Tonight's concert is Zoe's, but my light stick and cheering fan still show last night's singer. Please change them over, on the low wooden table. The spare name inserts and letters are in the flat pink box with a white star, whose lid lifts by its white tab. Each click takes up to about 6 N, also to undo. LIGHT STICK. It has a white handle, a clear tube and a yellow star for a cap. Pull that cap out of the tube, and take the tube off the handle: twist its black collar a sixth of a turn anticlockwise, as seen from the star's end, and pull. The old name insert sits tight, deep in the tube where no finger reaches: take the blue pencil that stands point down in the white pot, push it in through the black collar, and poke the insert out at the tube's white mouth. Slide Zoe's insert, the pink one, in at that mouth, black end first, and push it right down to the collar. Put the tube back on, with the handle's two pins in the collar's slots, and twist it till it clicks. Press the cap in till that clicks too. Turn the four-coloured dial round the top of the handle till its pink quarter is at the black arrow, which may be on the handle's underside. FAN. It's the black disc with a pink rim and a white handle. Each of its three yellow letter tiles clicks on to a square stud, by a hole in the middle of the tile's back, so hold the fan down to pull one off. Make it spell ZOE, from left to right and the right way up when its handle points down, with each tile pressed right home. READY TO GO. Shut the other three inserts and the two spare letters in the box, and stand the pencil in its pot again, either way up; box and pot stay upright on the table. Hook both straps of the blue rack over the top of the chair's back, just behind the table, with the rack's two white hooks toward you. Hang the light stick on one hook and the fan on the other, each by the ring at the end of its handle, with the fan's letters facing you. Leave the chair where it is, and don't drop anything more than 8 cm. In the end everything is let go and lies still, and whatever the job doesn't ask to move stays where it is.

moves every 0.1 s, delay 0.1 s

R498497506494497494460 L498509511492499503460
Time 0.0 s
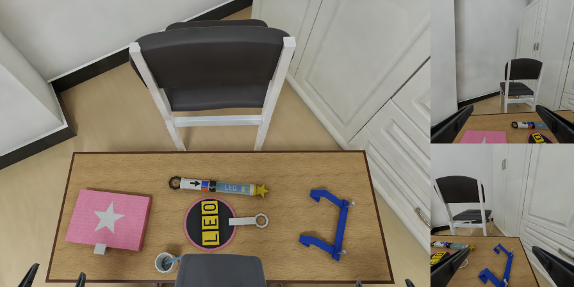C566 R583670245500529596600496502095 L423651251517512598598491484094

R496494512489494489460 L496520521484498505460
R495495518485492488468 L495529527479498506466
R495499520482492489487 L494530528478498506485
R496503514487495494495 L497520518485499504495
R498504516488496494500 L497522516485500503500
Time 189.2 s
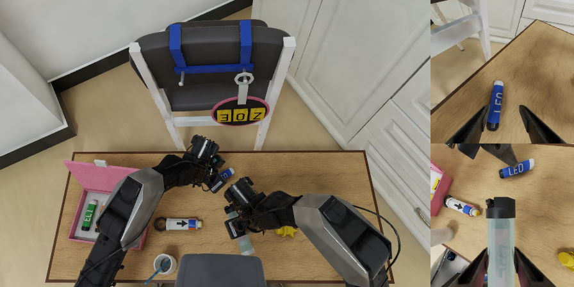C566 R512721279475597501588522541032 L501729323543587522556493417046

R503495502513485497490 L502525510508507503500
R503494502512485497490 L500519505504503502500
R503494502512485497490 L500508501
R504494503512485495490
R504495502511485495490 L500498503
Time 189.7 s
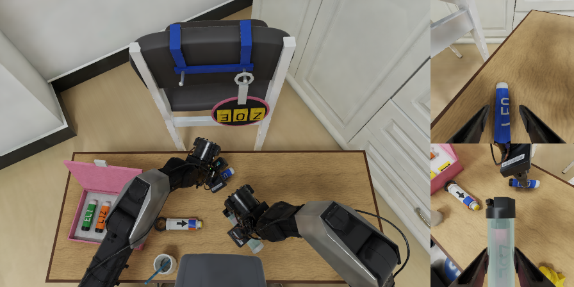C566 R515721280481597513575506565032 L502736325542587524550500414046

R504497502511485495490 L500498502
R505499502511485494490 L500498502
R505501502511485494490
R505503502511485494490
R506506501511486493490
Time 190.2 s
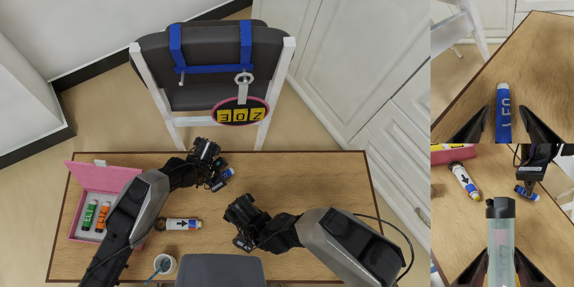C566 R518722281486596526553485583032 L502736325542587525551500414046

R506508500510486492490
R507508499509485491490
R508507499509485491490
R508506499509487491490
R508504499508489491490
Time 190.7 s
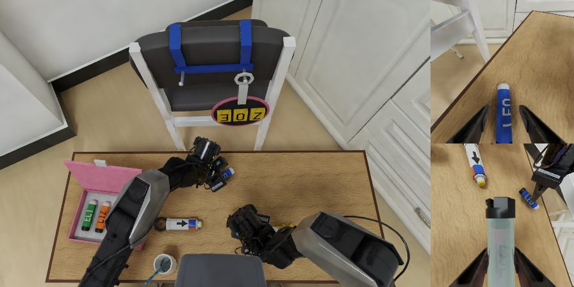C566 R521724281492592540525463590032 L502736325542587525551500414046

R505503499506492494490
R505502499505493494490
R506501500506492493490
R507501500506491492490
R504501500504495496490
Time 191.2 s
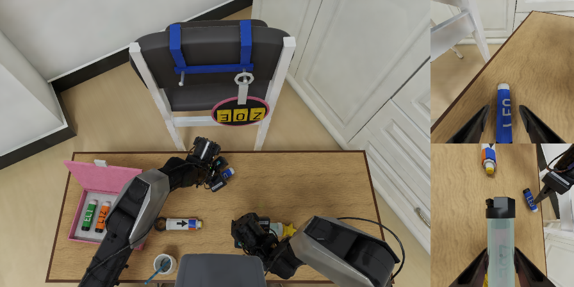C566 R525725281498587549503451587032 L502736326542587525551500414046

R501500501502498498490
R500498503
R500499502
hold
hold
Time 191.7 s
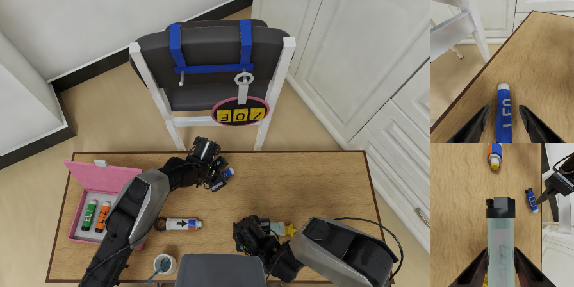C566 R526726281498587549500451587032 L502736326542587525551500414046

hold
hold
hold
L498513498499500500500
L496526495
L495525493
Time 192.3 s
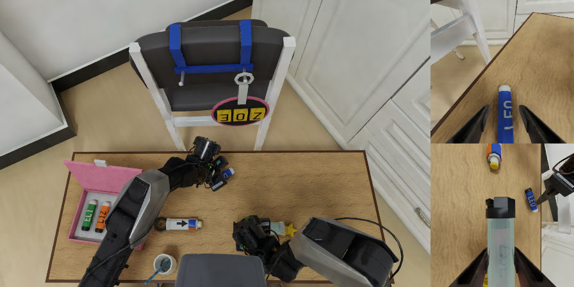C566 R526726281498587550500450587032 L502736327543586528551502414046

L495521491496501501500
L498513494497501500500
L498512497
L498515496
L499512498
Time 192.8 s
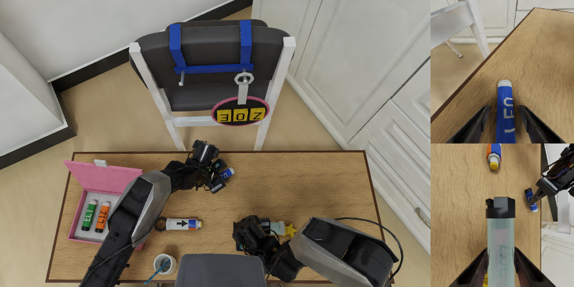C566 R526726281499587550500450587032 L501742326543586526551500414046

L499507498
L499504499500500500463
L499503498499501500463
L498504497499501501477
L498505496498500501487
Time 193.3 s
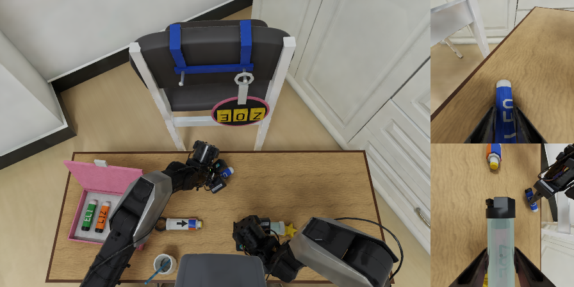C566 R526726281498587550500450587032 L502743327544586527551501414023

L498504496498500501487
L498504496499500501487
L499490497
L501475499
L501471499
L503472500
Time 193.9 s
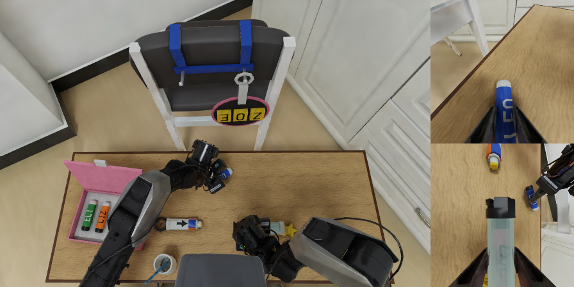C566 R526726281498587550500450587032 L501738326542587525551500414023

L503483498
L502494497
L502499498
L502499498
L502499498
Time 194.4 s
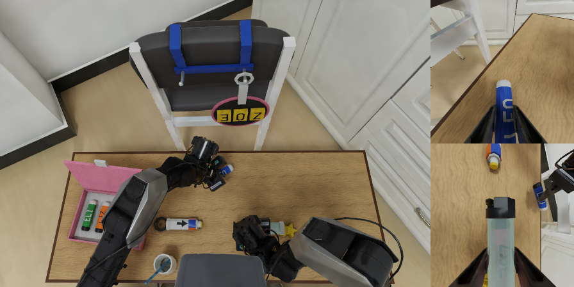C566 R526726281498587550500450587032 L501734326543586526551501414023

L502499499
L501499499
hold
hold
hold
hold
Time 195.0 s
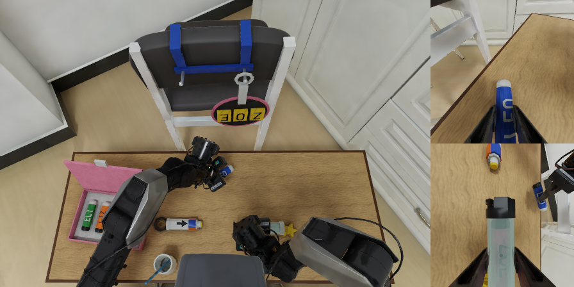C566 R526726281498587550500450587032 L501734325543586526551501414023

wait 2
L489491494500497499490
L478483488502493499490
L472483483502491499490
L471487483502490499490
L469494481501490500490
L469497479500491500490
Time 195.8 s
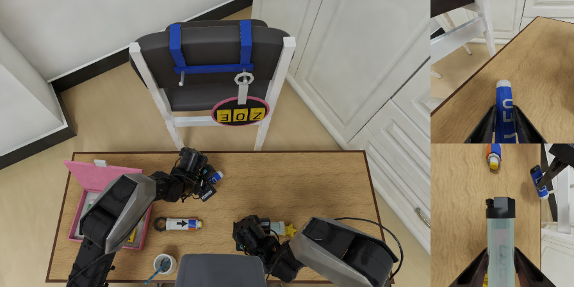C566 R526726281498587550500450587032 L491731317540586532561501421023

L468496481500491500490
L468496483501490500490
L467496483501490500490
L467497483500490501490
L466496485500490501490
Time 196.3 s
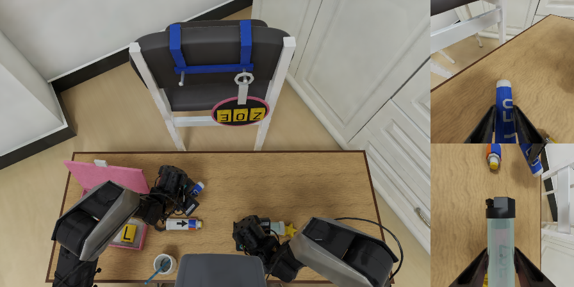C566 R526726281498587550500450587032 L475731307534586538575501433023

L466496486501490500490
L464497486501490500490
L464497486500490500490
L464497487500489500490
L465497488500490500490
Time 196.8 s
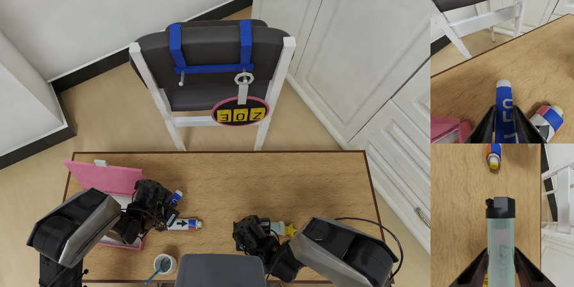C566 R526726281498587550500450587032 L459729300527586544585500447023

L464498488500490500490
L463497488500489500490
L463497488500489500490
L463497490500490500490
L462498491500490500490
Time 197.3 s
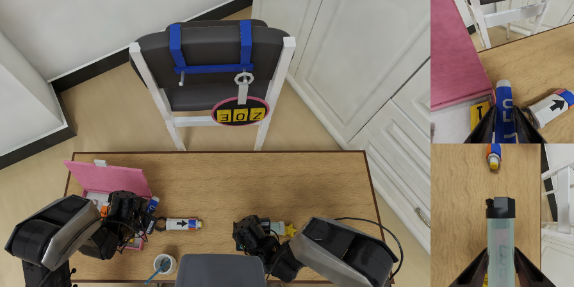C566 R526726281498587550500450587032 L442728294519586548592501462023

L461497492500489501490
L461497494500489501490
L464497496501491500490
L475498498501494500490
L478500498500495500490
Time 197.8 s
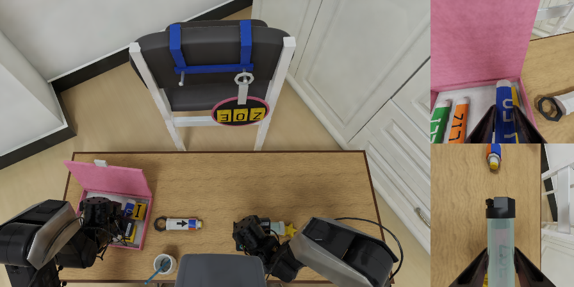C566 R526726281498587550500450587032 L427727292512585551597501475023

L480500498500495500490
L479500498499495501490
L484500498499496500490
L488503499
L491506500
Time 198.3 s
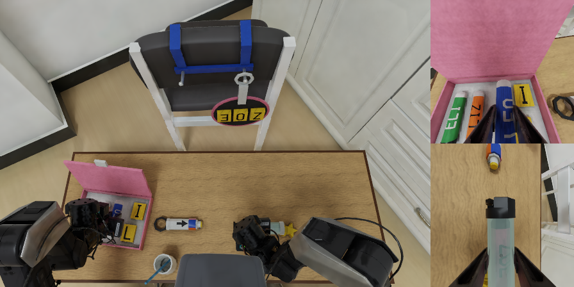C566 R526726281498587550500450587032 L419727292508585551598501482023

L493508498500499500490
L493509496499498500490
L494510496
L494509497498499499490
L495507497
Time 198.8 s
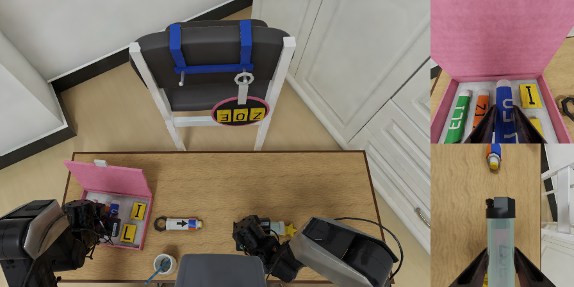C566 R526726281498587550500450587032 L416729292507585552599501484023

L496504498
L498503500
L499503500
L499502500
L499502500
hold
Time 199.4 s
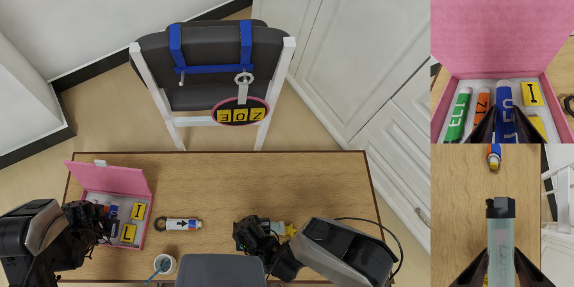C566 R526726281498587550500450587032 L416730291508585551599500485023

hold
hold
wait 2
L500509497499499500490
L499516495
L499520494498499500490
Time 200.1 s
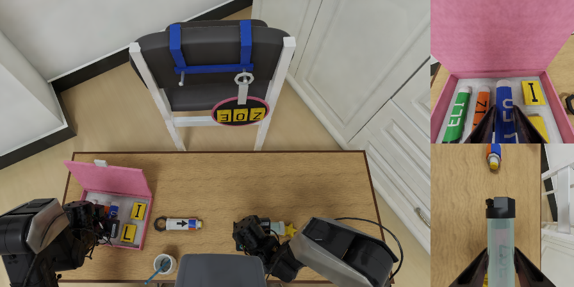C566 R526726281498587550500450587032 L415732291508585552599500485023

L500515491496499500490
L500512494
L499510498500499500490
L499510499
L500508497
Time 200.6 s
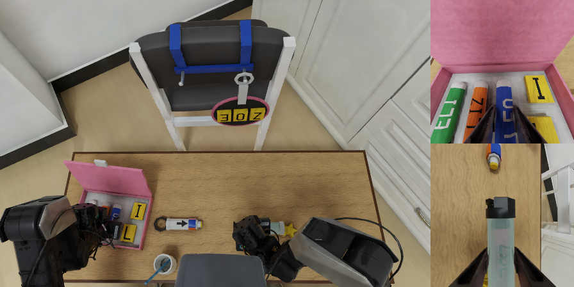C566 R526726281498587550500450587032 L415738290508586550599500485023

L500506499500499500490
L499505501
L501506501501499500490
L502507503
L501505502501500500490
